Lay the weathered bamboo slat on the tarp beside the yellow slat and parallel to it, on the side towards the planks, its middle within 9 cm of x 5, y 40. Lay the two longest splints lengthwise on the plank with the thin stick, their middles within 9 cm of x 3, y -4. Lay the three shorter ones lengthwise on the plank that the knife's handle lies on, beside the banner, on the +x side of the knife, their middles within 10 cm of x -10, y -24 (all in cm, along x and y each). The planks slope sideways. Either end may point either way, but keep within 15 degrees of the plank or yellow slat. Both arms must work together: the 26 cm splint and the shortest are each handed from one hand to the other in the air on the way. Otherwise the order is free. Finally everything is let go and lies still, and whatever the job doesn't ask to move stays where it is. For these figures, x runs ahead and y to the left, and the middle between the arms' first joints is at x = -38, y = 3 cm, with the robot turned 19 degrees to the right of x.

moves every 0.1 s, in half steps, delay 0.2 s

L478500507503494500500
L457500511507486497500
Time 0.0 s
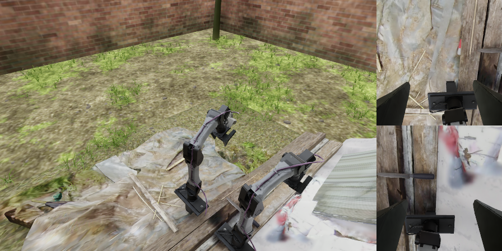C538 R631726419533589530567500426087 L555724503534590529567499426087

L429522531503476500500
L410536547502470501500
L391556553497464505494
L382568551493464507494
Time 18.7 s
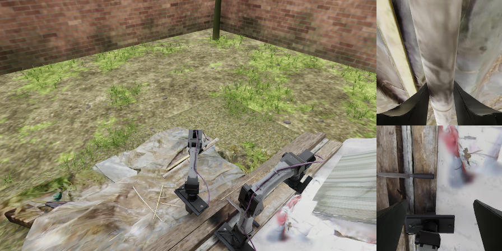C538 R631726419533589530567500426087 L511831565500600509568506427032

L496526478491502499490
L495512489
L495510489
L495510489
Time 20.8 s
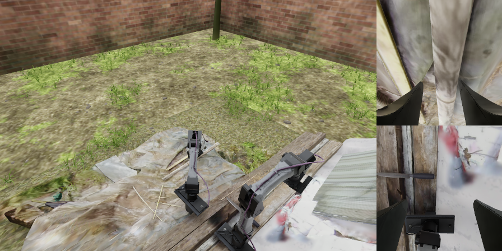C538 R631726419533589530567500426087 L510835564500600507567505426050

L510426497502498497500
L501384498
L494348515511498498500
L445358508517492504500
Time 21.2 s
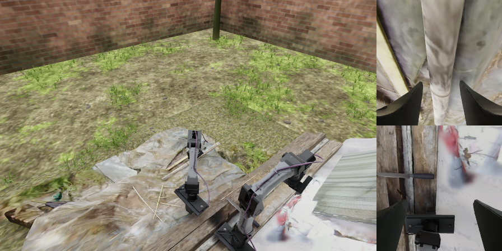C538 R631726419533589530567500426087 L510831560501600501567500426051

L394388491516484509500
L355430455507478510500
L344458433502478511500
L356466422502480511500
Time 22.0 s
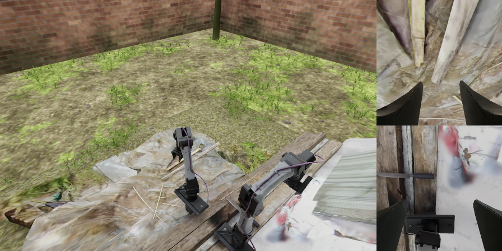C538 R631726419533589530567500426087 L478814542498600500581501441050

L391460391502482514500
L404460380501480513500
L410462375498480513500
L425462368498480513500
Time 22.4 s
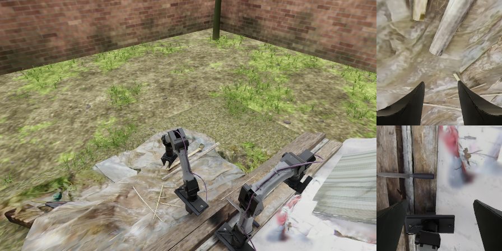C538 R631726419533589530567500426087 L460812523497600498588502453046

L433464364498478513500
L450464356496478512495
L460466353495478514495
L477468353493476513500
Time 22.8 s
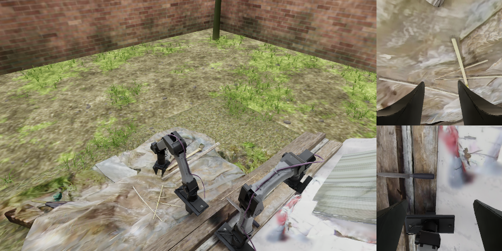C538 R631726419533589530567500426087 L448809496496600495595502469044

L487468353493476513500
L500482370493478513500
L505496386492482511500
L511534422490490503500
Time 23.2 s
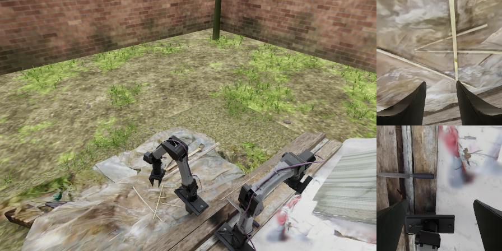C538 R631726419533589530567500426087 L447807474495600491599503483041

L513564450490496497500
L512564479495500494500
L517554490499500492500
L507526497
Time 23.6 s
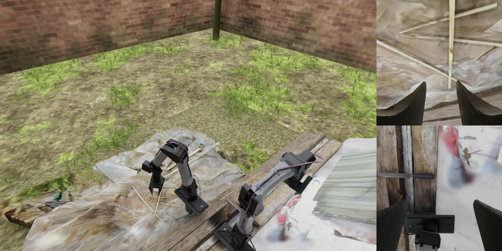C538 R631726419533589530567500426087 L449813462495599489599504490041

L500510500
L503502500
hold
hold
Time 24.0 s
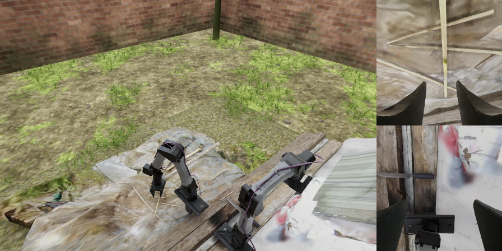C538 R631726419533589530567500426087 L450818462497599488599501490041

L507524487498498499500
L515548476495496497500
L518558471493498495500
L514552473492500497500
L504536481493500500500
L500526483493500500500
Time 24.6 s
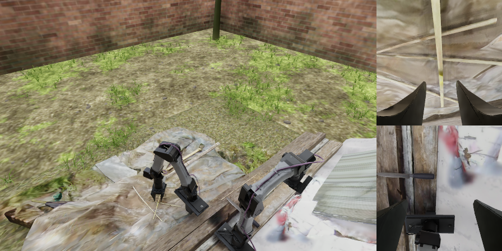C538 R631726419533589530567500426087 L452826460499599487600500491041

L492508497496502502500
L485496511502502504500
L484490513504502505500
L483490510501502506500
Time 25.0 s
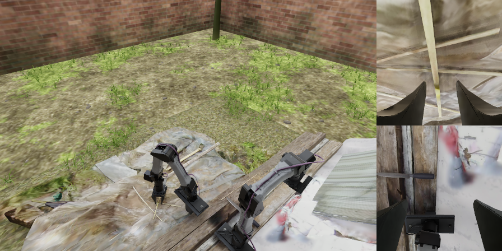C538 R631726419533589530567500426087 L452830459500599487600499491041

L481490509503502507500
L480490510503502507500
L483490510501502506500
L483490510501502506500
L480490510503502507500
L480490510503500507500
L481490509503502507500
L481490509503502507500
L483490510501502506500
L483490510501500506500
L483490510503500507500
L480490510503500507500
L481490509503500507500
L483490510503500507460
L483490510501500506460
L483490510501500506481
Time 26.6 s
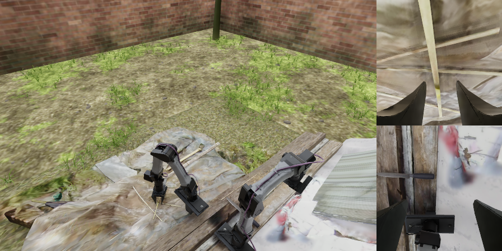C538 R631726419533589530567500426087 L452830459500599487600499491019

L481490509503500507495
L480490510503500507495
L483490510503500507495
L483490510503500507495
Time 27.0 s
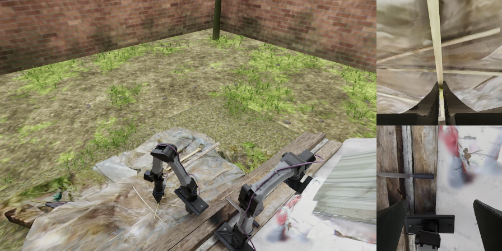C538 R631726419533589530567500426087 L452830459500599487600499491005

L483490510501500506495
L483490510501500506495
L480490510503500507495
L480490510503500507495
L481490509503500507495
L482490512503500507495
L483490510503500507495
L483490510503500507495
L483490510501500506495
L484490508
L483490510503500507495
L480492510503500507495
L483490510503500507495
L483490510501500506495
L484490508
L483490510503500507495
L452450522506500516495
L427410534510500524495
L425368543511500525495
L443350545511500523495
L481396582506508509495
L499446625503514500495
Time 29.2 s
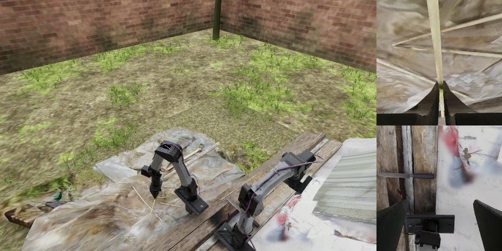C538 R631726419533589530567500426087 L447817461495599489600504491005

L522482658503518495495
L539496663505514493495
L558496659506512495495
L569494658506510495495
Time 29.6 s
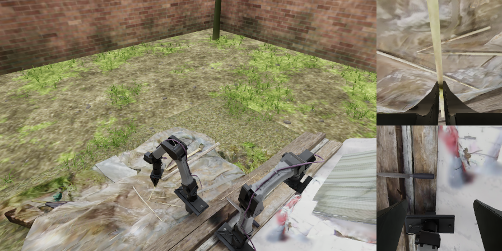C538 R631726419533589530567500426087 L449809484496599490597501476005

L586494648506510495495
L598496641506510495495
L616496627505510493495
L626496619505508493495
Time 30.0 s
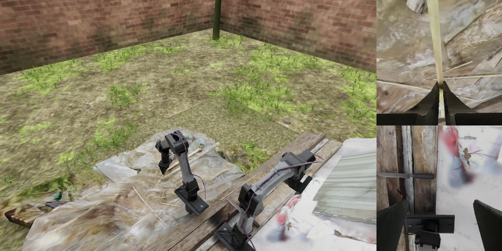C538 R631726419533589530567500426087 L460809506498600492594499465005

L637496605505508493495
L644496595505508493495
L653494578502508494495
L659496567500508493495
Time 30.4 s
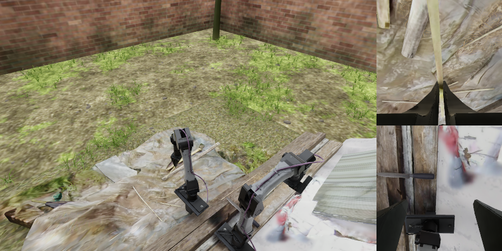C538 R631726419533589530567500426087 L485809527501600493588496453005

L665496551500508493495
L667496541503508492495
L670494523501508491495
L673494513500506493495
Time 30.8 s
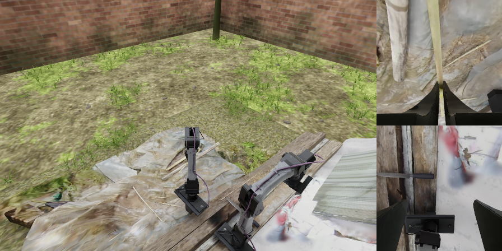C538 R631726419533589530567500426087 L512810536503600493582493443005

L672494497500506493495
L673496485500506493495
L670494469497508493495
L667494459497508493495
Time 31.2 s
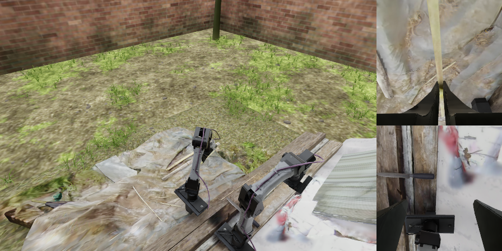C538 R631726419533589530567500426087 L536810536506600492576491436005

L663494444497506493495
L660494435497506493495
L655494421497506493495
L650496413497506493495
